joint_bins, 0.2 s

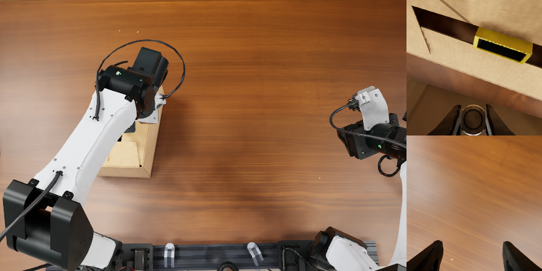R joints -25 69 55 -54 -21 -42, 269 -307 178, 46 18 -87, 35 -94 -1, 49. L joints -19 95 77 -70 -38 65, 319 244 186, 23 56 -80, -96 -1 -28, 21. Camera 32 32 908, 30 -1 -95, -2 -100 0

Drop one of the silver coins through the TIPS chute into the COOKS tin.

128 128 128 128 128 128 138 112 135 125 123 128 132 25
